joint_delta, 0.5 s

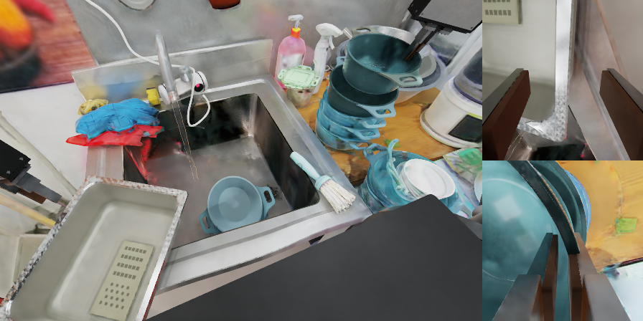R joints 55 30 -38 -83 119 93 44, 492 -625 482, 15 14 -98, -42 -89 -19, 5. L joints -1 63 -22 -101 -112 96 133, 476 251 367, -20 -33 -92, 49 78 -39, 41. Torso joints 476. Base. Head -22 53. Camera 130 -22 772, 56 -23 -79, -37 -93 1

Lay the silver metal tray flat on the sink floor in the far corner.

R501498499502499501497495 L514495503486509489501501 B500500500
